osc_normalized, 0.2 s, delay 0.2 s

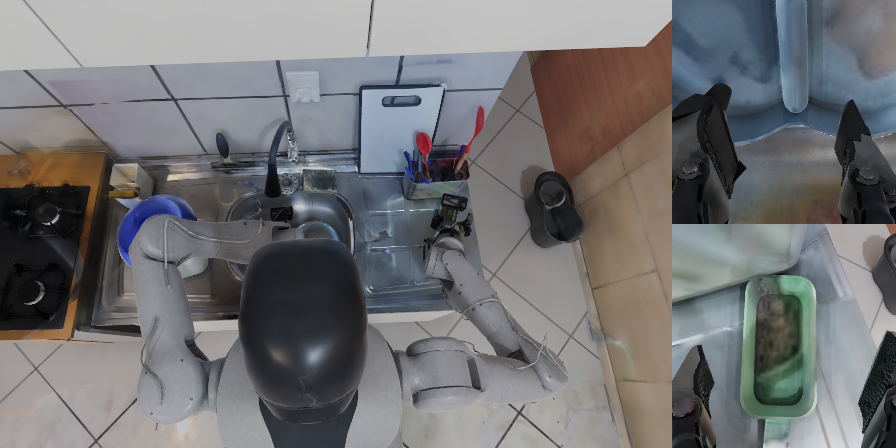R 441 -425 79, 76 -32 -56, -31 -94 11, 95. L 385 78 -6, 24 2 -97, 9 -100 0, 57. Camera 43 -48 1237, 31 -1 -95, -4 -100 0

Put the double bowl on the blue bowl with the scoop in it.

[0.000, 0.000, 0.000, 0.000, 0.000, 0.000, -0.60, 0.004, -0.013, -0.026, 0.001, 0.009, 0.001, 0.03]
